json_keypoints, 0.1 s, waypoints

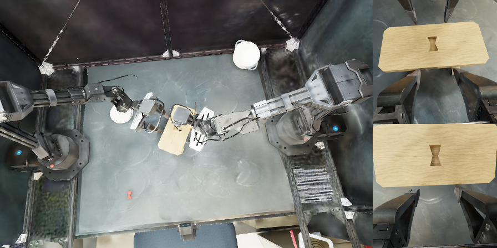R 9 -53 111, 19 38 -91, 89 -45 0, 56. L 60 52 106, -35 -68 -64, -88 47 -1, 53. Camera -222 -22 923, 31 -2 -95, -10 -99 -2
{"right": {"points": [-14.0, -97.9, 220.1, -24.7, -35.6, 111.3, 42.8, -69.6, 111.4]}, "left": {"points": [101.9, 133.3, 183.2, 27.3, 69.1, 105.6, 91.8, 34.8, 106.2]}}

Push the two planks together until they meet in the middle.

{"right": {"points": [-16.2, -114.9, 246.0, -26.0, -54.7, 136.4, 39.1, -88.1, 136.7]}, "left": {"points": [104.2, 152.3, 199.5, 43.3, 80.2, 121.9, 84.0, 59.8, 122.3]}}
